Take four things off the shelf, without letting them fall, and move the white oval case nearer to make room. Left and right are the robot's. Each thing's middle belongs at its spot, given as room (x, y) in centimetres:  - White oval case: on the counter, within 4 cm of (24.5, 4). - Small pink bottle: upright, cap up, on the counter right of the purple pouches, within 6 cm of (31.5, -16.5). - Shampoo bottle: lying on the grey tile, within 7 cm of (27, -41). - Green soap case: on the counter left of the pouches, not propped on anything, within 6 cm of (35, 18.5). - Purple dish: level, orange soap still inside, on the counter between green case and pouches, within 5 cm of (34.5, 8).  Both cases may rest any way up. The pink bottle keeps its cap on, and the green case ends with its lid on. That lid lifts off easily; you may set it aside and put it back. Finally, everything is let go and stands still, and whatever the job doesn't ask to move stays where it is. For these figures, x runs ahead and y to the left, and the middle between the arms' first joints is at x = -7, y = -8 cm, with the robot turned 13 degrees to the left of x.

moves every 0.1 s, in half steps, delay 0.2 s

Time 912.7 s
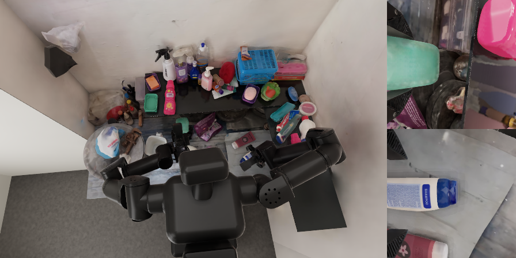C569 R585829330504598519446486583099e623692307 L474798368497565576599490512078e399750282

L503616494505498511490e548530500
L505598491507502511490e544526500
L506582489505504509490e538520499
L507562491505506509490e530516500
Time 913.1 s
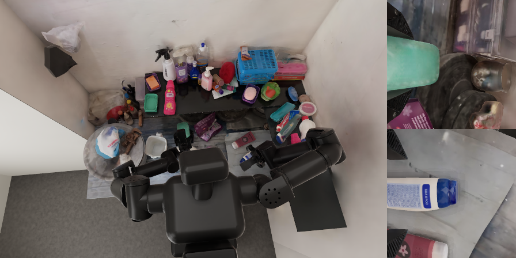C569 R585829330504598519446486583099e623692307 L474825370490562577599496517078e409757283

L507544493505506507490e524512499
L505526493e516508498
L503512494e506504499
L502504498
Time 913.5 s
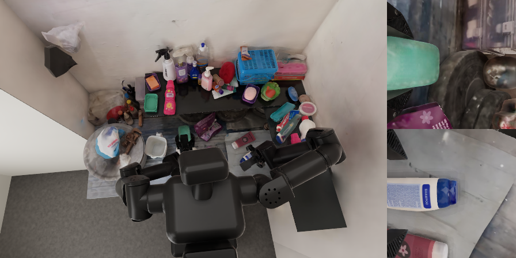C569 R585829330504598519446486583099e623692307 L475836369489559580599500513078e414760283

hold
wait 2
L502510498
L502520498
L500520498
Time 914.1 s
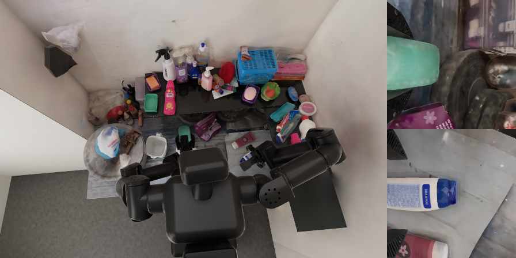C569 R585829330504598519446486583099e623692307 L475837369489559580599500513078e415760283

L500514498
L500508498500500500514
L500504498500500500511
L501502496500500500509
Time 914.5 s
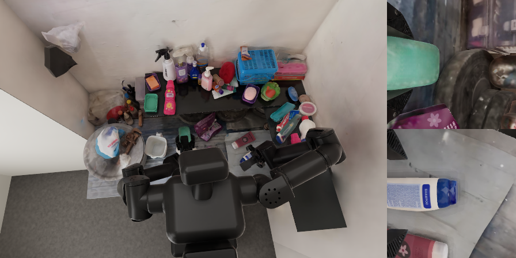C569 R585829330504598519446486583099e623692307 L475840369489559580599500513078e416761283

hold
hold
hold
hold
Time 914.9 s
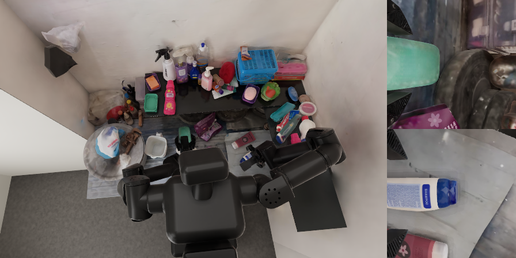C569 R585829330504598519446486583099e623692307 L475840369489559580599500513087e416761283

L500490500
L500476500
L500470502
L497468504
L497468504
L497468504
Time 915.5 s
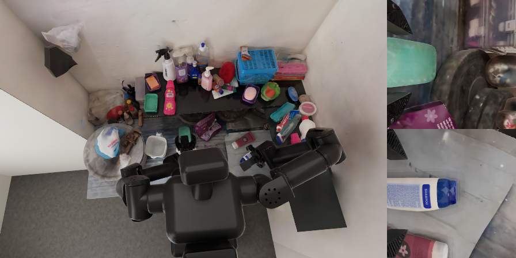C569 R585829330504598519446486583099e623692307 L476836368490559580599500513087e414760283

L497472504
L497484504
L496494503
L496498503
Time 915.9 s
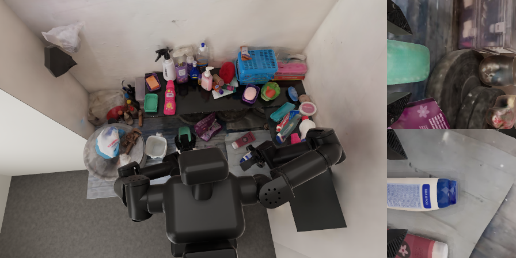C569 R585829330504598519446486583099e623692307 L476831368490559580599500513087e412759284

L497498504
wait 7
L498496500e498500498
L494488501496496497500e495500493
L486476502495490495500e490500487
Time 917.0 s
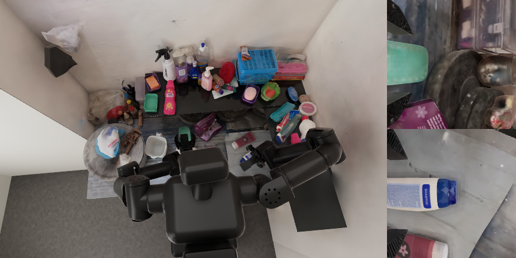C569 R585829330504598519446486583099e623692307 L475830368490559580599500513087e411758284

L477460503493486493500e485500478
L471448504493486491500e480498471
L461430507495484489500e474496466
L449416507495484491500e471494462
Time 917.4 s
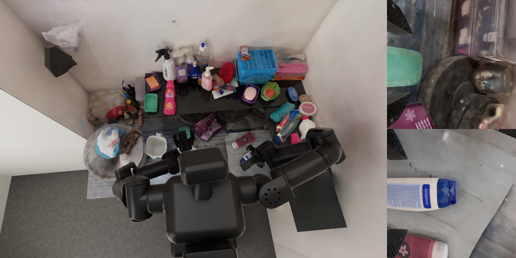C569 R585829330504598519446486583099e623692307 L472824369486562577598497520087e409758281

L438400508499486494500e467490457
L429384507503488496500e464486455
L423378500506492499500e464484455
L420370497510494503500e464480455
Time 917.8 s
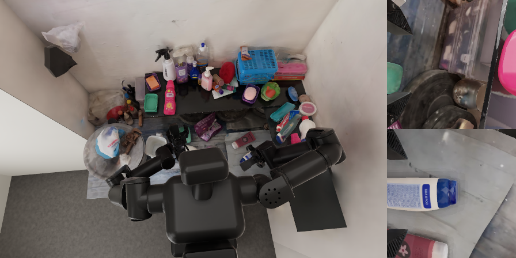C569 R585829330504598519446486583099e623692307 L462805372482565574595493529087e404756274

L421372488511496508500e465478457
L428372482515498512500e467478461
L435382475514498514500e470478464
L447396473514500516500e474478470
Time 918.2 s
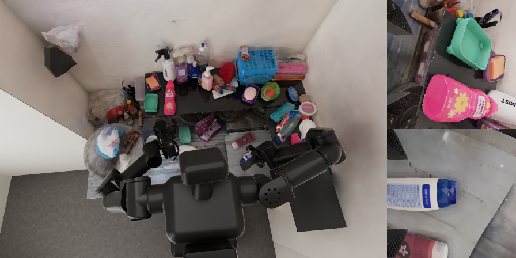C569 R585829330504598519446486583099e623692307 L447779371477558578595495532087e397753266

L459414474512502516500e479480475
L473438478509502511500e484486482
L483464488505500507500e491492489
L493488493e497496496
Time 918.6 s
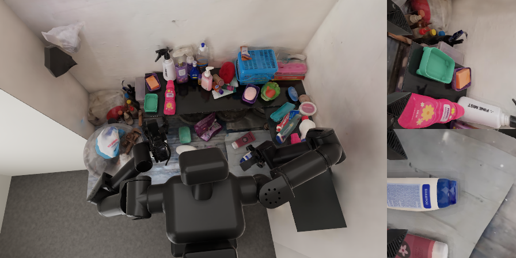C569 R585829330504598519446486583099e623692307 L437758366472548583595502531087e392749261

hold
hold
hold
hold
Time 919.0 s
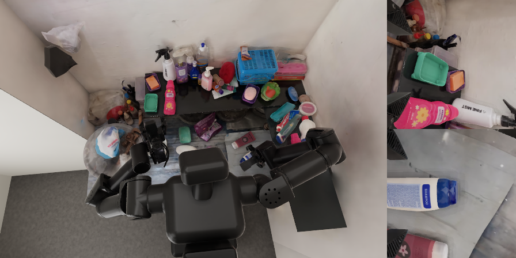C569 R585829330504598519446486583099e623692307 L436755365471546584595503531087e391748261

hold
L499504510500502502500e501502504
L492510533496506503500e504504517
L479518564491510507500e509508536
L468516589491514507500e514510550
L467514597488516502500e516508561
L468508591485518494500e519506569
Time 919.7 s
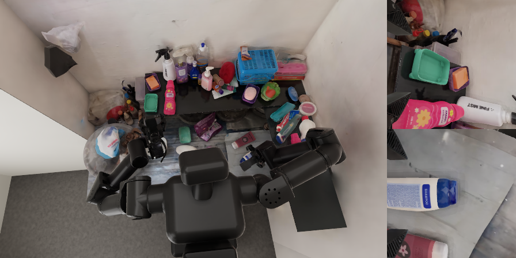C569 R585829330504598519446486583099e623692307 L434759373475550583597508524087e392749264

L477498582485520488500e519502569
L485490565488518484500e516496565
L496484546490516485500e513494554
L498484528495510489500e509496536
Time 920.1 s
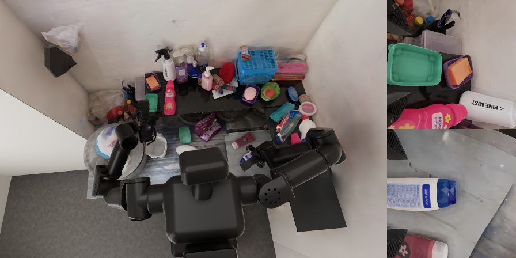C569 R585829330504598519446486583099e623692307 L430763388490561579600506508087e395750276

L500488516e504498517
L501496504
hold
hold
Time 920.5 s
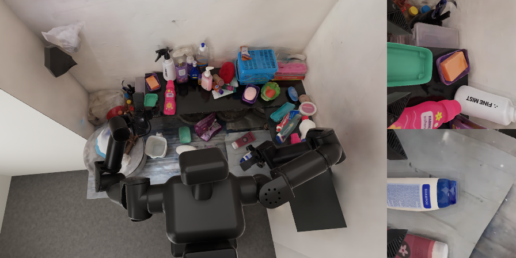C569 R585829330504598519446486583099e623692307 L430761393499564577600500501087e397749281

hold
L502504498500504500500
L505508495500506500500
L499520494
L499528496
L501534496
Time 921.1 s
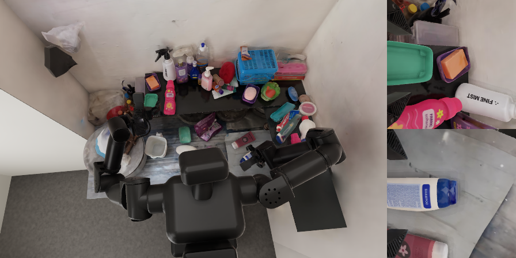C569 R585829330504598519446486583099e623692307 L430762392501564577600500499087e396749280

L502534498
L504530497
L504526497
L504514497498500500460
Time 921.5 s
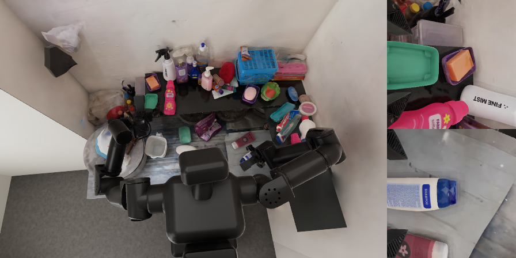C569 R585829330504598519446486583099e623692307 L429768392500564577600500499087e397750277

L504508497498500500460
L502504498500500500460e494496499
L500504500500500500460e494494499
L500504498500502500460
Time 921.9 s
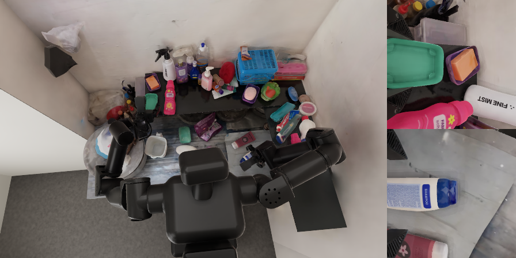C569 R585829330504598519446486583099e623692307 L430770392501564577600500499072e397751276

L502502498498502500460
L500492498
L500480500
L499468504
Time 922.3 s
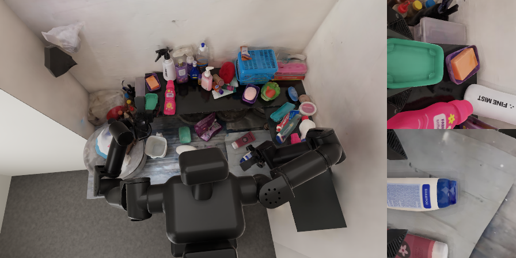C569 R585829330504598519446486583099e623692307 L430770392501564577600500498072e396750276

L497464506
L497464506
L497466504
L496466503
